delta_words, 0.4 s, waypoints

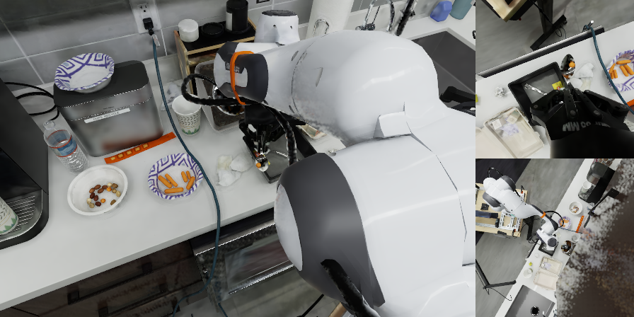R 66 649 508, -4 98 -20, -100 -4 -1, 7. Camera 758, 0 81 59, 100 0 0

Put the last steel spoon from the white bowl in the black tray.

R right 49 down 30 away 41 tipnear 4 cw 16 tipright 1 close 7
